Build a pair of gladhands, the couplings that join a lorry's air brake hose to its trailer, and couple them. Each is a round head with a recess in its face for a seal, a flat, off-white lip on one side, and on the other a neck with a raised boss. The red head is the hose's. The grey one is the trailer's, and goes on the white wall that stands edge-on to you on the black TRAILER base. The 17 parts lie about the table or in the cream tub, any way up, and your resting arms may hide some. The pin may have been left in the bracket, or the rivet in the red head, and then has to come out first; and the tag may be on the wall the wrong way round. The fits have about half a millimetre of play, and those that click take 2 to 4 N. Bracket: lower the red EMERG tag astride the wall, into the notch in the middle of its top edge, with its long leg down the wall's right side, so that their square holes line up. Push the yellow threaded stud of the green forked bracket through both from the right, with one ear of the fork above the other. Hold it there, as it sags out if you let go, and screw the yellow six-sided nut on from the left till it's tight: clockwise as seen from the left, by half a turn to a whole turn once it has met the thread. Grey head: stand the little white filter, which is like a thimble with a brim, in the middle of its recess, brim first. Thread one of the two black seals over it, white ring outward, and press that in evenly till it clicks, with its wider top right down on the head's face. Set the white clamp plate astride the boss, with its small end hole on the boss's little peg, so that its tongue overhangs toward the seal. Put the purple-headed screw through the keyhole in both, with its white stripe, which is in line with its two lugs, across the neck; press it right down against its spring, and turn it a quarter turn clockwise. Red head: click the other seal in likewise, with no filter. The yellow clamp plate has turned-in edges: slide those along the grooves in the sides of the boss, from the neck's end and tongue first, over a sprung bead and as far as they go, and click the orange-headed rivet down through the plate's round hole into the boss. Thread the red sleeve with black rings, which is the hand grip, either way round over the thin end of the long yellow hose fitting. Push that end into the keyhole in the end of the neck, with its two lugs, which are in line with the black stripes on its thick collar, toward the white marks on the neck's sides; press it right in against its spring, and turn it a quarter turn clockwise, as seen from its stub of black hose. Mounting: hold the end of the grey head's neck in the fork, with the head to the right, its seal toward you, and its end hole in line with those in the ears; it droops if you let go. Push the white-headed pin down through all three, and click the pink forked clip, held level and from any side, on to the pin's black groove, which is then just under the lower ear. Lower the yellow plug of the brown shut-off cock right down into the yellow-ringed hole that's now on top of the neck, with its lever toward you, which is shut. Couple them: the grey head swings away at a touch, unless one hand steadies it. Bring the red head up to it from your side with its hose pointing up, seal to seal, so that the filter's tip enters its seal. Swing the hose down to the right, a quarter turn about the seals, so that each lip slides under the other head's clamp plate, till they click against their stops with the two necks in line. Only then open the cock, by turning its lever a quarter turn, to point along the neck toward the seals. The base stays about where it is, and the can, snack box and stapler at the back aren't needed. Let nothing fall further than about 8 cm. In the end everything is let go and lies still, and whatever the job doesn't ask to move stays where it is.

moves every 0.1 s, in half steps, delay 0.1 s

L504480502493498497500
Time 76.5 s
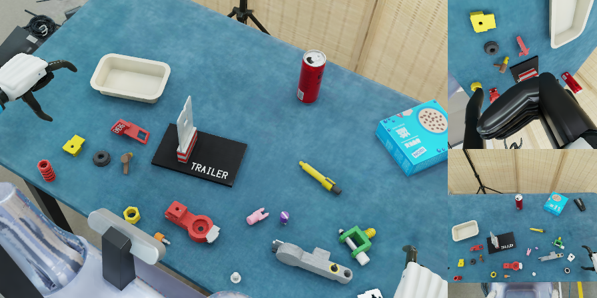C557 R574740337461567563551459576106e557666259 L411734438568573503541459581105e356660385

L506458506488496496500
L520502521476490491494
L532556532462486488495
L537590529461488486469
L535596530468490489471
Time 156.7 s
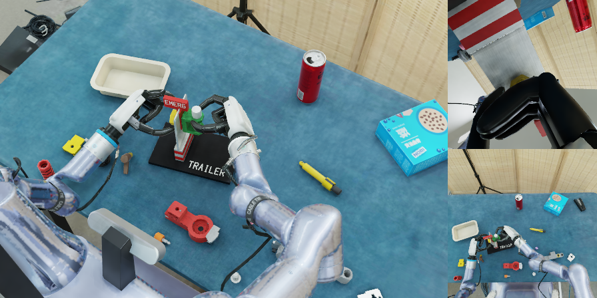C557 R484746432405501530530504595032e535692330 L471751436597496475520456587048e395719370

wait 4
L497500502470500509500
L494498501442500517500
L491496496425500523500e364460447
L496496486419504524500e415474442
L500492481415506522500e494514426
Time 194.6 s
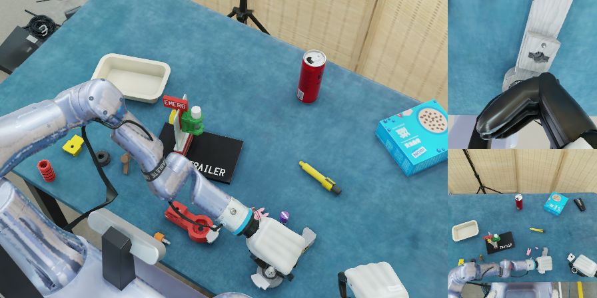C557 R557752328451587488478501598041e553660251 L524776356487597479586500449024e443683395

hold
L501470502
L502440503
R493478507500496500490 L482420520497496499500
R485454514500494500490 L455420537498492501500
R460470539501486497490 L427442557497490502500
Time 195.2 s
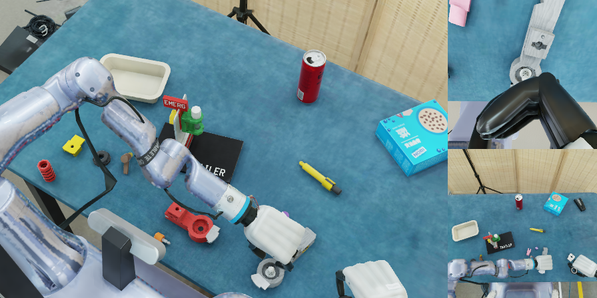C557 R555749329451586488476500597041e554659252 L522764359488597480586500450024e437677401

R436498560501480497490 L410462560492490502500
R420522568500480500490 L402482570498492501500e411456534
R423536566500482500490 L404486569500492500500e416456524
R426546562500484500490 L402488570500494500500
R427548564500484500490 L401488568498494501500
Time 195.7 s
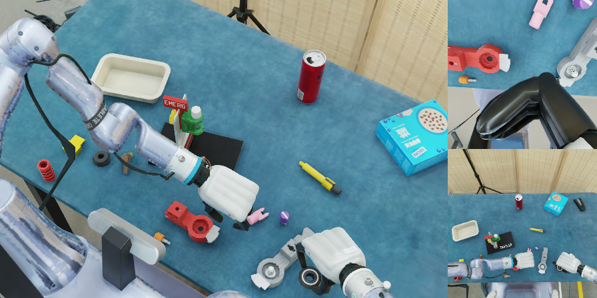C557 R538751344454587481462500592041e558662261 L499756375489596474590499457024e415666410

R432562558500484500490 L401492568500494500505
R441574553499484498490 L401492568500494500505e435464498
R465570531499490498490 L401494568500494500505
R482558513e486560516 L401494572501494502505
R497534502e488536500 L399496569499494503505
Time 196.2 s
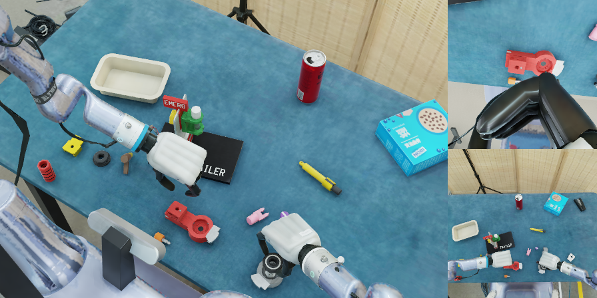C557 R524767356456586476452500587041e560678274 L474753392490595472593498463026e400655410

R500510500 L399494569500494500500
L399496569500494500500
L399496569500494500500
L401496568500494500500
L398496567498494501500
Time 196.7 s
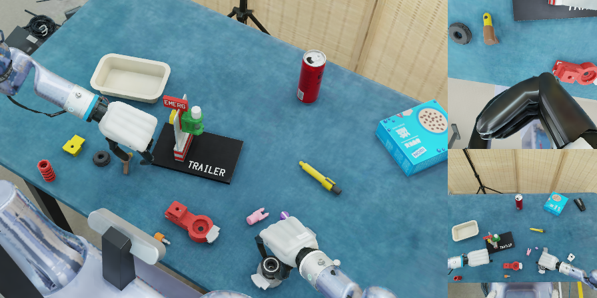C557 R524770356456587476451500587041e559682274 L449752410492595470595498468027e390654408

L400498566498494501500
L401500564498494501500e462552488
L420502549e469554488
L443504537502498499500
L476504517
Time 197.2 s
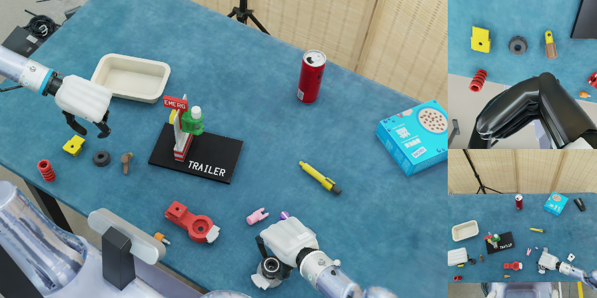C557 R524770356456587476451500587041e559682274 L425751425493594468597499474027e382663406

L491502505
hold
hold
hold
R500502500502500499490
R502506499505500497490
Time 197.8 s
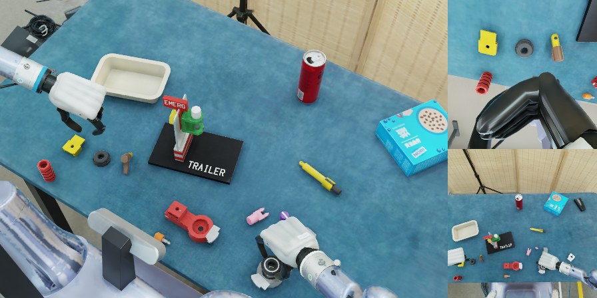C557 R524770356456587476451500587041e559682274 L423752427493595468597498474027e381667405

R500510500
R498510501
R498510501
R498510501
R498512501
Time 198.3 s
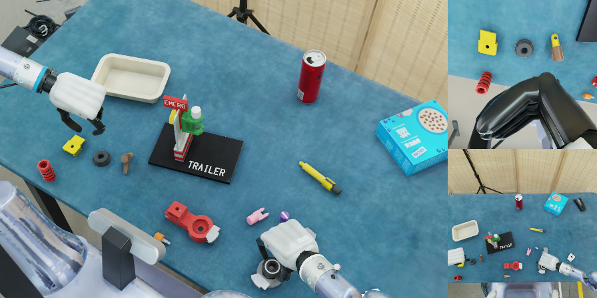C557 R524772356457588477452499587041e558684273 L423752427493595468597498474027e382667405

R498512501
R497512499
R497512499
R497508499
hold
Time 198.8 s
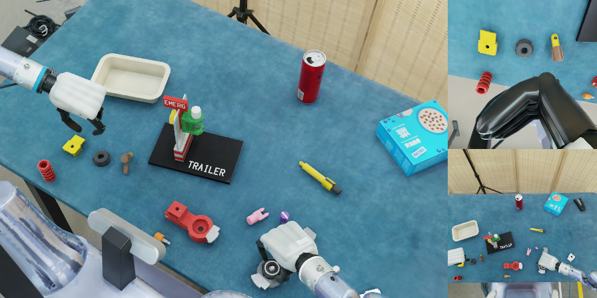C557 R524775356457588478452499587041e557687273 L423752427493595468597498474027e382667405

hold
hold
R500502500499500498514
R502500499499500498505
R503498501500500500520
R501498502500500500519
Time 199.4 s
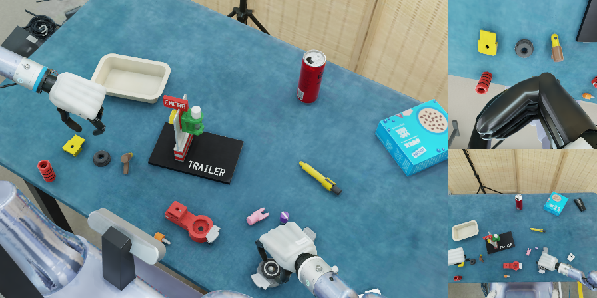C557 R524775356458588477452499587043e557687273 L423752427493595468597498474027e382667405

R501498502500500500510
R499496503500500500505
R499496503
hold
hold
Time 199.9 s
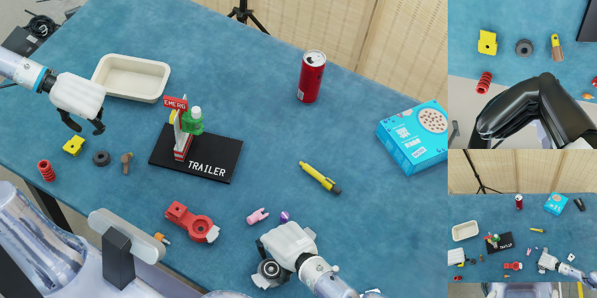C557 R524775356458588477452499587051e557686274 L423752427493595468597498474027e382667405

hold
R500488500
R500478500
R500482500499500498486
R501490502496500498486
R500500500493500497473
R499508498492500495479
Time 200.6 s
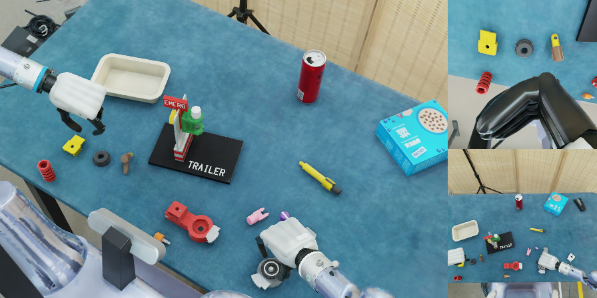C557 R524771357458588476452501587036e559683274 L423752427493595468597498474027e382667405

R496510498495500496494
R499508498
R499508498
R499512498
R502514499
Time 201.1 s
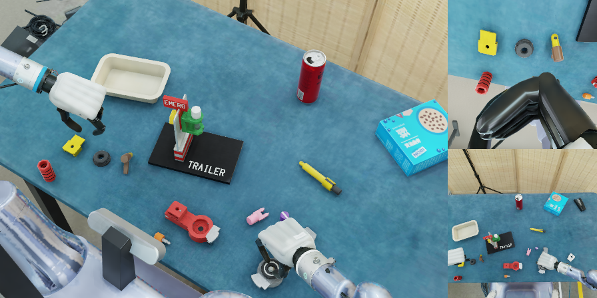C557 R524773357460588473452504587019e559682276 L423752427493595468597498474028e382667405

R501514497
R501514494
R502512492
R505510492
R504506495
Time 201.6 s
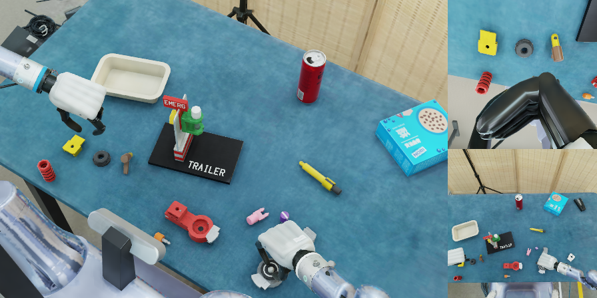C557 R524775356460588474452504587019e559684276 L423752427493595468597498474028e382667405

R501504497
R501502497
R501502497
R501504497
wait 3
R499472498
R499442498
R528420497501506494500
R560414494505510490500
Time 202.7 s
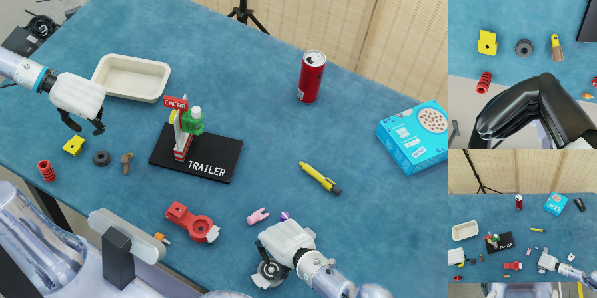C557 R524768355460588473452505588019e560679273 L423752427493595468597498474028e382667405

R593444483506514487510
R612474476506516487510
R620494473507516489516
R618500474508514490515e484516463
R614508475508512490520
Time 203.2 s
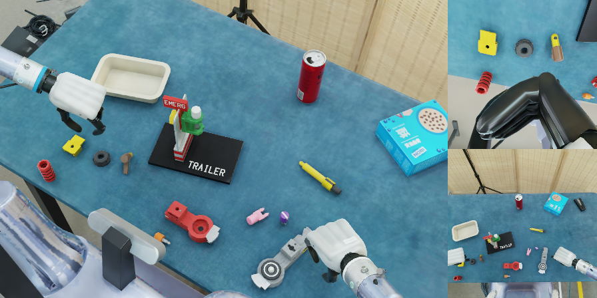C557 R550759350467593483463504593028e559670264 L423752427493595468597498474028e382667405

R610514477507512489516
R601530478507512489512
R595544479510512489507
R553554486507508496505
R515554498503504501505
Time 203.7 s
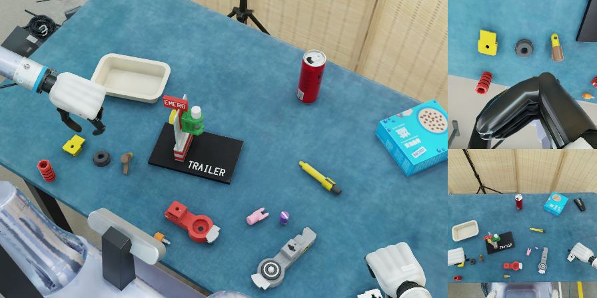C557 R578767342476597491474502597044e556680262 L423752427493595468597498474028e382667405

R494528509501498502505
R497506507
R499496506
hold
R499498503
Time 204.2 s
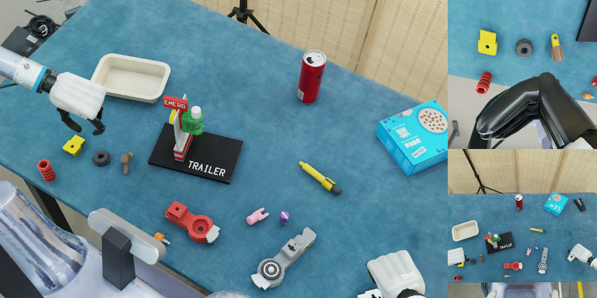C557 R578773342476597492475502597045e555686264 L423752427493595468597498474028e382667405

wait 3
R498512501
R496528500
R496534500
R494530501
R496524500
R494522499
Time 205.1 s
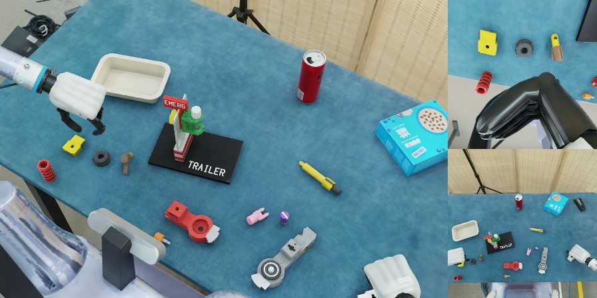C557 R578779343476597492475502597045e553690267 L423752427493595468597498474028e382667405

R497514499500500500494
R497506499500500500494
R498502501500500500491
R500504500500500500492
R500502500500500500463
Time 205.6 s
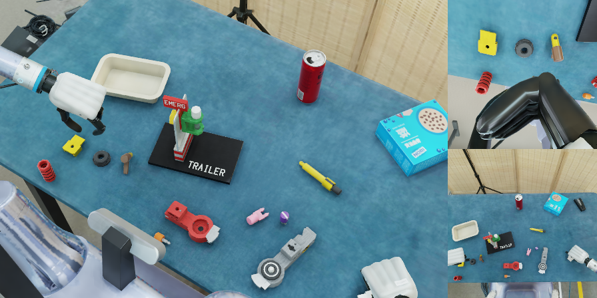C557 R577781342476597492475501597040e553692268 L423752427493595468597498474028e382667405

R500500500500500500466
R500500500500500500469
R500500500500500500469
R500500500500500500469
hold
R500474500
R500446500
R489422505499492498490
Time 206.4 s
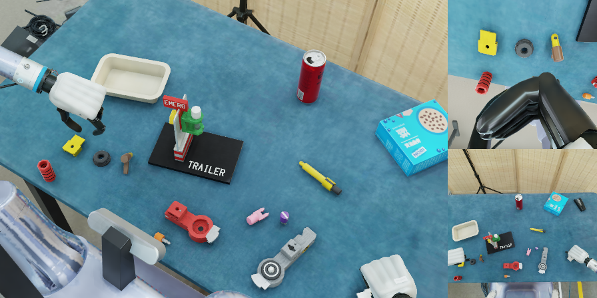C557 R576778343475597492474501597036e554689267 L423752427493595468597498474028e382667405

R477410512499486498490
R448428530500476500490
R428454540500470500490
R409472551500468500490
R410478556500470500490
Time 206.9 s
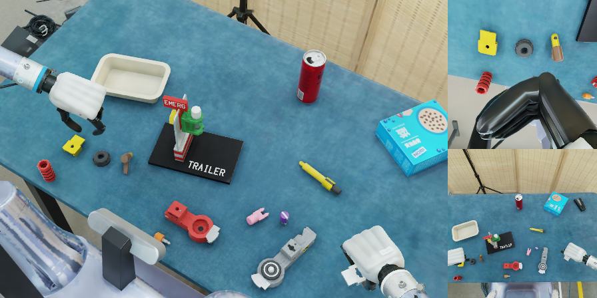C557 R563761350477597488457501590036e558676265 L423752427493595468597498474028e382667405

R410488556500470500490
R410492556500470500490e510510548
R409512554501468502490e505530558
R413528553503466501490
R444544532501480502490
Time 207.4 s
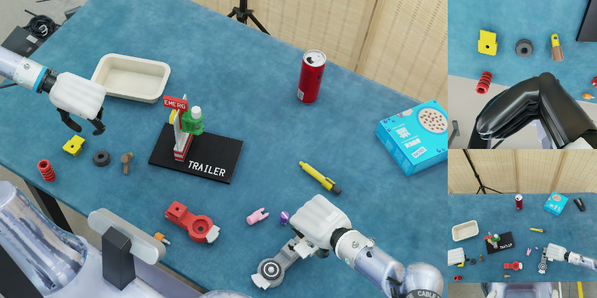C557 R541760364480597483434500575036e561678277 L423752427493595468597498474028e382667405

R473550514500492500490
R494534501
R494510501
hold
hold
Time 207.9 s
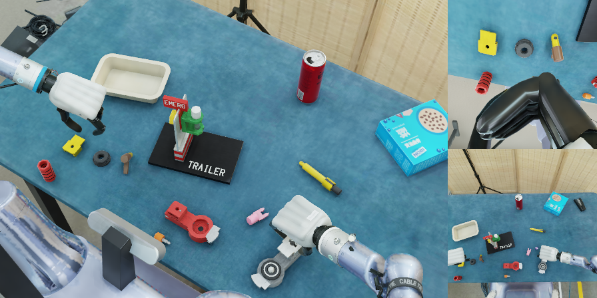C557 R535768367481596481429500571036e559684283 L423752427493595468597498474028e382667405

R500502500
R502506499501502502490
R502508499
R500508500
R498508501
R500508500
R500508500
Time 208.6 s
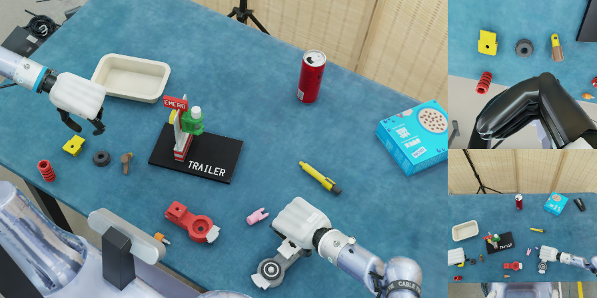C557 R535770367481596482430499571036e559686284 L423752427493595468597498474028e382667405

R500508500
R500506500
hold
hold
hold
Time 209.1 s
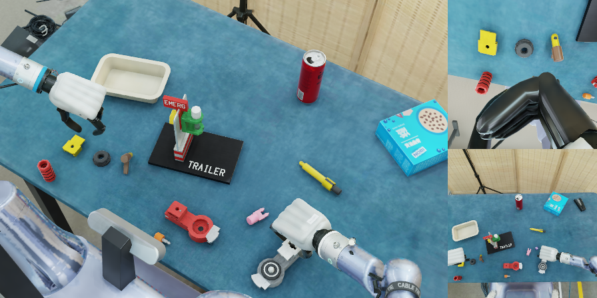C557 R535771367480596482430499571036e558687284 L423752427493595468597498474028e382667405

hold
R500502500
R500506500
R500508500
R500508500497500499490
R500504500
hold
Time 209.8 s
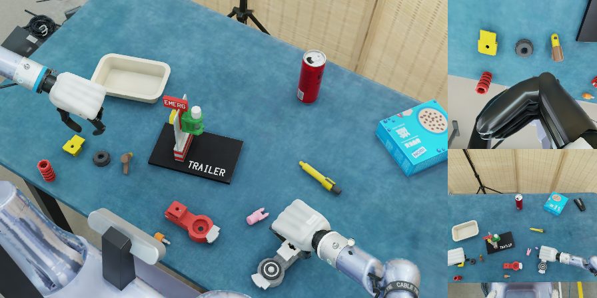C557 R535772367481596481430500571036e558688285 L423752427493595468597498474028e382667405

hold
hold
R502500499500502500514
R502500499500502500507
R500498500500500500522
R501498502500500500518
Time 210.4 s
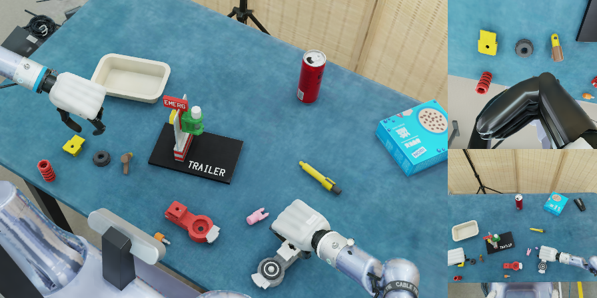C557 R535772367481596481430500572038e558688285 L423752427493595468597498474028e382667405

R501498502500500500510
R498498501500500500505
R498498501500500500505
R498500501500500500505
hold
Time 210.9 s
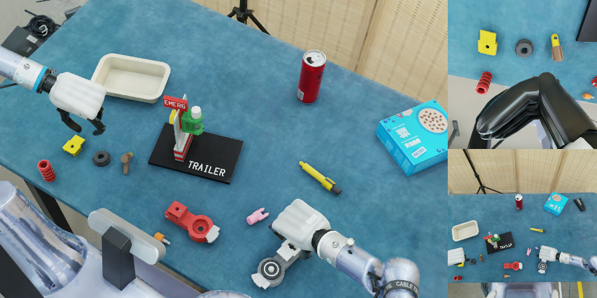C557 R535772368481596481430500572047e558687285 L423752427493595468597498474028e382667405

hold
R501474502
R502448503
R503442531502506499494
R502448560502512496494
R496480585504514495487
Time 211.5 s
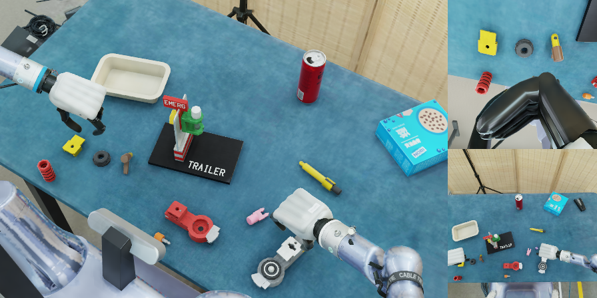C557 R535763371480596481433501574048e560682285 L423752427493595468597498474028e382667405

R492512597504514495488
R488532568502510499500
R487538536502506499500
R494526513
R496508505
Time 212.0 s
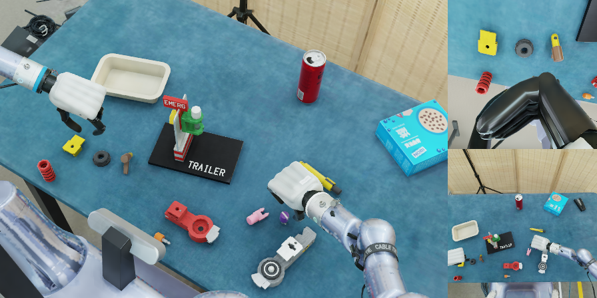C557 R533767387481597485440501580036e558686295 L423752427493595468597498474028e382667405

hold
hold
R500514500
R499528498
R495532496
R496530498499502503500
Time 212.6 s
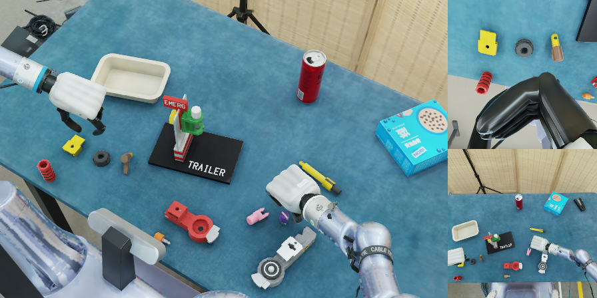C557 R533771387482597485440501580036e556690296 L423752427493595468597498474028e382667405

R496526498
R496520498
R497512499501500502490
R500506500500500500490
R502502499500500500490
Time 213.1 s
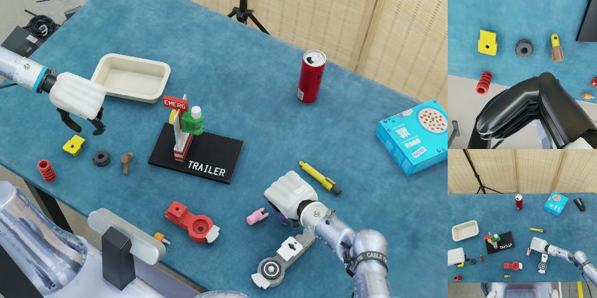C557 R533776387480597485440500580029e554694297 L423752427493595468597498474028e382667405

R500502500500500500494
R500502500500500500481
R500500500500500500483
R500500500500500500487
R500500500500500500487
